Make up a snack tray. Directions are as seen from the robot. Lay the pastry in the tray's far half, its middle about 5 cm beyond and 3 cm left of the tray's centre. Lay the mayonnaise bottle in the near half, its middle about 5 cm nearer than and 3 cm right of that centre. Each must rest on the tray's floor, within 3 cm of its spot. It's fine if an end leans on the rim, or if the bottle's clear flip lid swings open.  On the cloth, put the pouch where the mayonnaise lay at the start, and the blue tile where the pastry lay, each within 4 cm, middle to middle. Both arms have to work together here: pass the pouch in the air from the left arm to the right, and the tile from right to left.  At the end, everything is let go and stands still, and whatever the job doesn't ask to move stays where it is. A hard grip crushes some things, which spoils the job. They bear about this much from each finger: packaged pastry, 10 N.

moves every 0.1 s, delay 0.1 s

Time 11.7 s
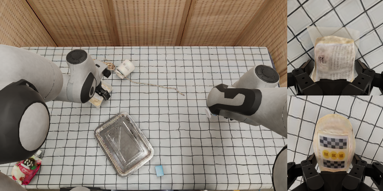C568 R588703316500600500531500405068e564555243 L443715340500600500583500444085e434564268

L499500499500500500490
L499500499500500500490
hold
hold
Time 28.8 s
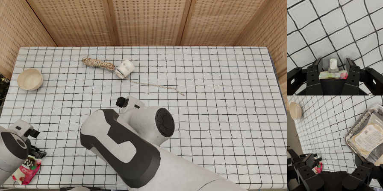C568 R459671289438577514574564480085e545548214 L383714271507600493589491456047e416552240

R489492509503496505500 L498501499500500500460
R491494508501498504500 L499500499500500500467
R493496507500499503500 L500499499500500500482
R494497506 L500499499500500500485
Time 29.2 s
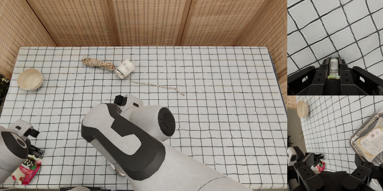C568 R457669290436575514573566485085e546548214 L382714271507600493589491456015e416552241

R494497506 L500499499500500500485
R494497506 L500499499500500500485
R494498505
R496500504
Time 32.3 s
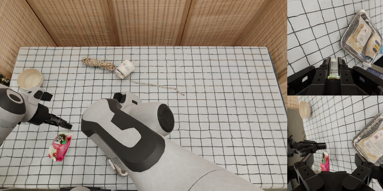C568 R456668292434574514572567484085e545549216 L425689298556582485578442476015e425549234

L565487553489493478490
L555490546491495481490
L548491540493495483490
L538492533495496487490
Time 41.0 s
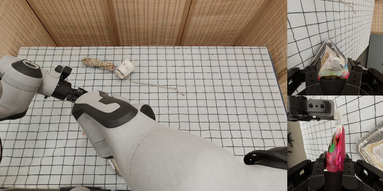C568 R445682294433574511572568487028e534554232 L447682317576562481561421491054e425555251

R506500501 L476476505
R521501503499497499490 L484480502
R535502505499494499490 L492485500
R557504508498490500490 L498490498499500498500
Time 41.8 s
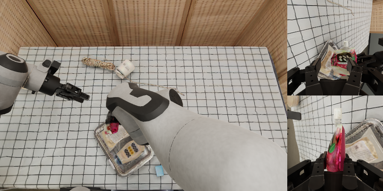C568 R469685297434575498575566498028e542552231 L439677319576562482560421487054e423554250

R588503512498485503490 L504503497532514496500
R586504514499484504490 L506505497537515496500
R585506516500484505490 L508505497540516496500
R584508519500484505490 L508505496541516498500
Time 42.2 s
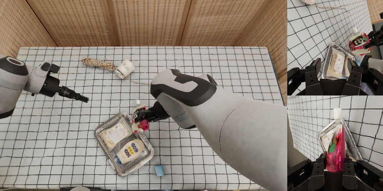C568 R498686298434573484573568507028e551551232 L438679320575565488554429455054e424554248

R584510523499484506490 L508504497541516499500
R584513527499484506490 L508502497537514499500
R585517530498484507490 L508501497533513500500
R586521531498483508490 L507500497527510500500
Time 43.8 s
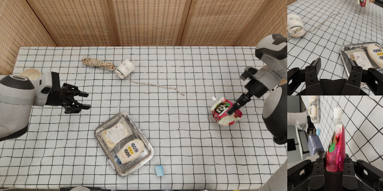C568 R592694309436551443540586532028e584583271 L441683319575566510532477408054e425551241

R511533515501495503490
R506531513501496502490
R504529511501496502490 L500500502
R503525511501497502490 L500501502
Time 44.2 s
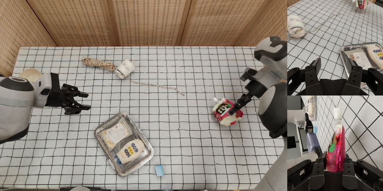C568 R594699310436550441538587532028e586589274 L441682318574566511533478408054e426551240

R502522511502497501490 L500501502
R502520511502497501490 L500501502
R502518511503497501490 L500501502
R502517511503497501490 L500501502
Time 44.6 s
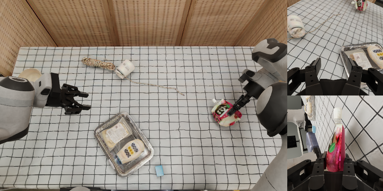C568 R594702310436549441538587531028e586591275 L441682318574566511533478408054e426551240

R503516511503497501490 L500501502
R503516510503498501490
R503515510503498501490
R502515510503498501490
R502514510
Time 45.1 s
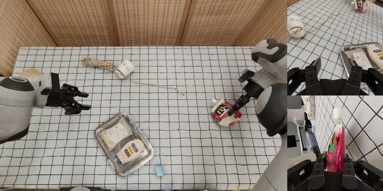C568 R595703310437549441537587533028e587593276 L441682319574566511533478408054e426551240

R501511508501499500539
R500506506501499500539
R500502503500500500539
R500498501500500500531
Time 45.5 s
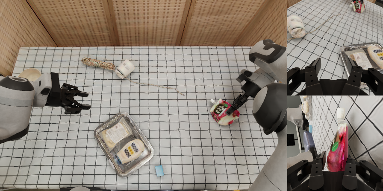C568 R595707312437550440536587535047e587596277 L441682319574566511533478408054e426551240

R499496500500500500520
R499496499500501500508
R499496498
R499496498
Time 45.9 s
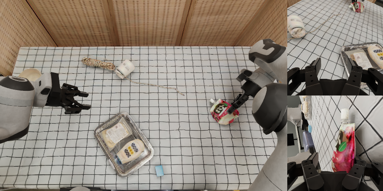C568 R595707313438550440536586535066e587596277 L441682319574566510533478408054e426551240

R499496498
R499496498
R499497498
R499497498
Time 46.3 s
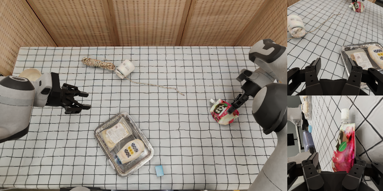C568 R595707313437550440536587535066e587596277 L441682319574566510533478408054e425551241

R499497498
R498498498
R498499498
R498500499
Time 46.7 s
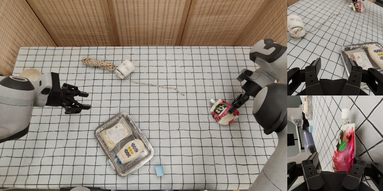C568 R595706312437550440536587535066e587596277 L441682319574566510533478408054e425551241

hold
R499502501
R499502501
R499502502
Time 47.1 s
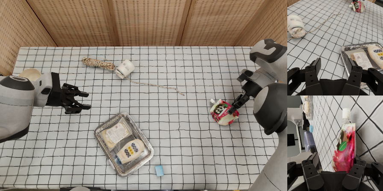C568 R595705312437550440536587534066e587595277 L441682319574566510532478408054e425551241

R499502502
R499502502
R499502502
R500502501
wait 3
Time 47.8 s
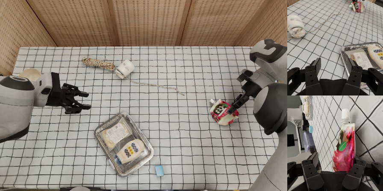C568 R595706312437550441536587535066e587595277 L441682319574566510532478408054e425551241

hold
R501500502502499498500
R502501503504499496500
R506501506508499491500
R508499507512500487500
R511498507515500483500
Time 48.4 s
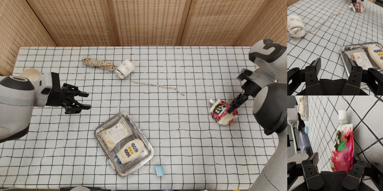C568 R596708314439556444541583539066e586593276 L441682319574566510532478408054e425551241

R512495506517499481500
R511494503516499482500
R509495501514498484500
R506491496509498489500
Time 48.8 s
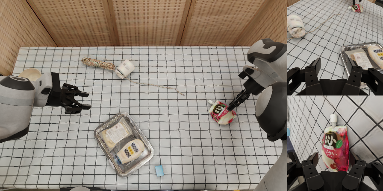C568 R600708320452577458556564552066e581582271 L441682319574566510533478408054e425551241

R505489494504497493500
R504477492501497496500
R504468493499497497500
R496466487499498495500
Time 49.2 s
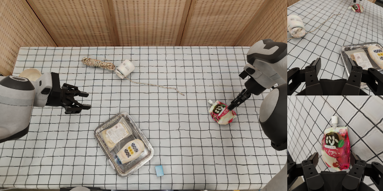C568 R600705320454580462559559555066e578576267 L441682319574566510533478408054e425551241

R487466480498499493500
R467476466497501489500
R452485454497502486500
R438495444498504482481
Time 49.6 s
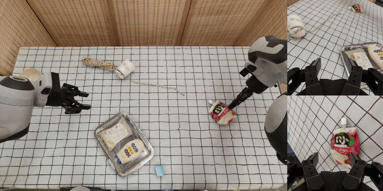C568 R593696315458583463565556551066e573567258 L441682319574566510533478408054e425551241

R429500436498504481481
R426501433500505480482
R426500433501506480500
R428499436502506480500
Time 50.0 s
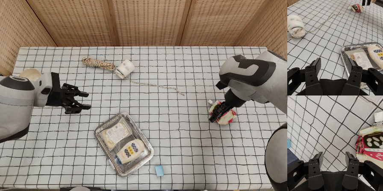C568 R570699299470588464579544543047e563556244 L441682319574566510533478408054e425551241

R430499438503506480500
R432499441503506480500
R432500443504506480500
R433500446505506481500
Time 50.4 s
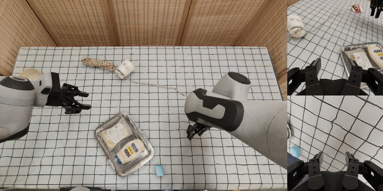C568 R549700283482592466589531535047e557550230 L441682319574566510533478408054e425551241

R434500448505506481500
R440500455505506483500
R445500461505506486500
R454500470505505489500
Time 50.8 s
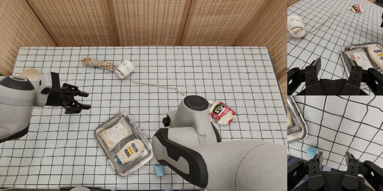C568 R529701266497595469596512527047e553548218 L441682319574566510533478408054e426551241

R461500477505504492500
R471499485504502494500
R477499490503501496500
R484498495
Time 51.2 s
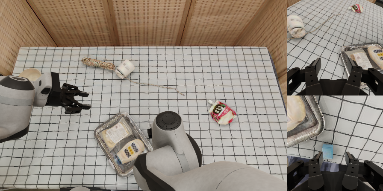C568 R517702257505596472598501522047e550548214 L441682319574566510533478408054e426551241

R488498498
R492498500
R493498502
R494498502
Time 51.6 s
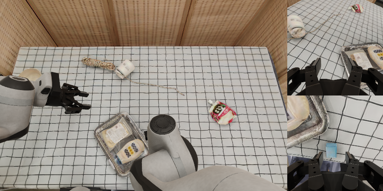C568 R516702256506596473598500521047e549548213 L441682319574566510533478408054e426551241

R494498502
R494498502
R494498502
R495498502
R496498502
R498498503
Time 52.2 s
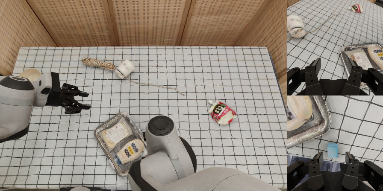C568 R515702256506596474597500522047e549548213 L441682319574566510533478408054e426551241

R499498502
hold
hold
hold
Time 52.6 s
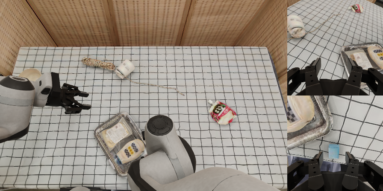C568 R514701257506596474597500522047e549548213 L441682319575566510533477408054e426551241

hold
R501503499499501499500
R501506498
R501516496499502500500
R500525493
R501531491
R502535489
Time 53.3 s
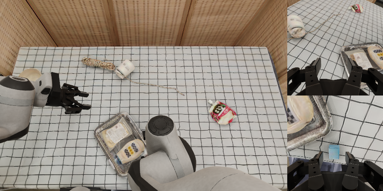C568 R514703257505597475598500520047e548548215 L441682319575566510533477408054e426551241

R502534489
R501530491
R500525493
R499520494
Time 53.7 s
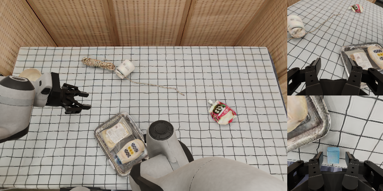C568 R515709255505596474598500520047e545549222 L441682319575566510533477408054e426551241

R498516495
R498513496
R498511497
R498510498
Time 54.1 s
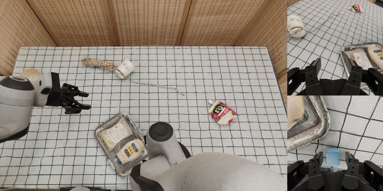C568 R515711254505596474598500520047e544550225 L441682319575566510533478408054e426551241

R498510498
R498510498
R498510497
R498508497
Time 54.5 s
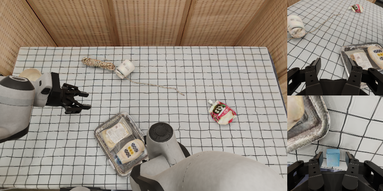C568 R515712254505596474598500520047e543551226 L441682319575566510533478408054e426551241

R498505499499500500460
R498501500500500500460
R498498502500500500460
R499497502501500500468
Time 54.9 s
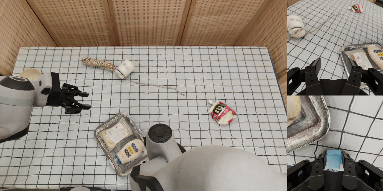C568 R515715253506596473598500520030e542552230 L441682319575566510533478408054e426551241

R499497502501500500472
R500497501501500500472
R501498501500500500472
R501498500
